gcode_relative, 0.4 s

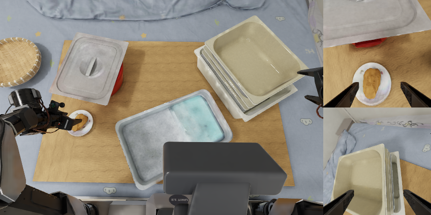R 378 -385 319, 53 -5 -84, -76 -46 -45, 78. L 325 409 137, 30 -14 -94, -40 -92 0, 63. Camera 178 52 763, 29 0 -96, -1 -100 0

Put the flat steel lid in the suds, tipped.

T1 G91 G1 X-0.3 Y0.0 Z3.7 A-0.2 B-0.5 C0.2 S80.3
T2 G91 G1 X93.2 Y-17.8 Z41.6 A-3.5 B-8.3 C6.3 S62.9
